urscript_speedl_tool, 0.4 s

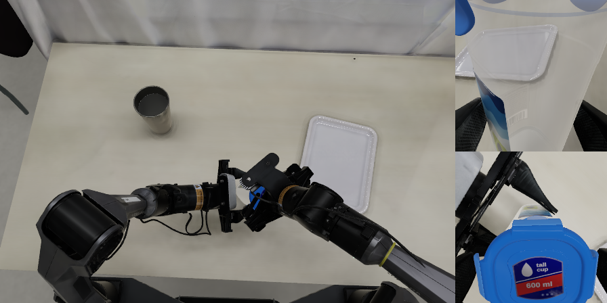R 83 717 165, -24 92 31, 75 -3 66, 98. L 58 806 186, 89 42 17, 4 29 -96, 73. Camera 912, 0 94 34, 100 0 0

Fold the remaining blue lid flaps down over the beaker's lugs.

speedl(in_tool([0.001, 0.003, 0.001, 0.00, 0.01, 0.02]), a=5) # right
rq_move(76) # right
speedl(in_tool([0.004, -0.002, -0.001, 0.01, 0.01, 0.00]), a=5) # left
rq_move(115) # left
